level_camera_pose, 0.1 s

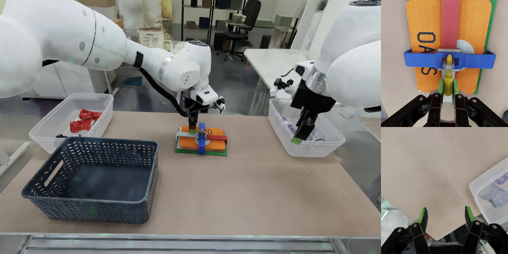R 347 353 442, 9 98 15, 49 -17 85, 70. L 32 491 614, -1 100 0, -6 0 -100, 14. Camera 555, 3 61 79, 100 -5 0
R587588361509598515549483585070 L508623404499600500494500400014

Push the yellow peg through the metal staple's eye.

L510623404499600499494499400000
